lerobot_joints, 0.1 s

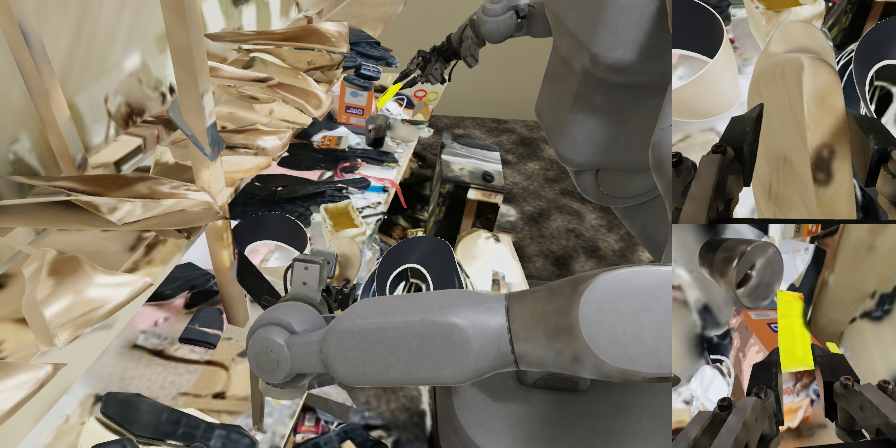R joints -119 60 65 123 -64 1 -29, 298 -504 182, 71 -24 -67, 71 22 67, 23. L joints 36 -48 11 -64 -21 -20 75, 404 155 86, -6 -86 -50, -100 8 -1, 49. Camera 336 723 680, 8 -77 -63, -99 -11 1
{"right_j1.pos": -119.5, "right_j2.pos": 60.0, "right_j3.pos": 64.5, "right_j4.pos": 122.8, "right_j5.pos": -63.8, "right_j6.pos": 1.4, "right_j7.pos": -29.4, "right_grip.pos": 26, "left_j1.pos": 36.4, "left_j2.pos": -47.7, "left_j3.pos": 10.8, "left_j4.pos": -64.3, "left_j5.pos": -21.4, "left_j6.pos": -20.4, "left_j7.pos": 75.1, "left_grip.pos": 55}

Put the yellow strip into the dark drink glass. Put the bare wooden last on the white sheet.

{"right_j1.pos": -119.6, "right_j2.pos": 60.0, "right_j3.pos": 64.4, "right_j4.pos": 122.8, "right_j5.pos": -63.8, "right_j6.pos": 1.5, "right_j7.pos": -29.2, "right_grip.pos": 0, "left_j1.pos": 36.3, "left_j2.pos": -47.7, "left_j3.pos": 10.9, "left_j4.pos": -63.7, "left_j5.pos": -21.6, "left_j6.pos": -20.1, "left_j7.pos": 75.5, "left_grip.pos": 7}
